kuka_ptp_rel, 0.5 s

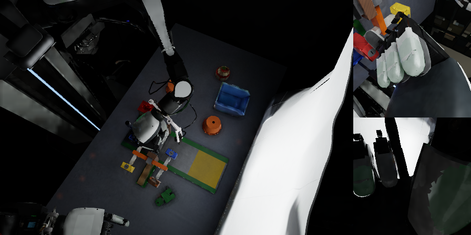R joints -36 -26 46 1 25 -66, 425 -265 174, 10 42 -90, -91 -34 -25, 95, tips 29 132 73, 30 10 82, 22 75 8, 38 73 -4, 53 71 -16. L joints 14 -78 85 106 -71 14, 399 24 111, -9 -3 -100, -46 -89 7, 34, tips 27 -103 79, 26 -43 82, 19 -74 16, 36 -73 4, 52 -73 -8. Camera 571 -108 850, -18 32 -93, 87 49 0

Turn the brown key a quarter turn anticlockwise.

L: PTP_REL {A1 -8.25, A2 -5.93, A3 3.12, A4 2.15, A5 5.28, A6 -16.79}
L: GRIP(39.8)
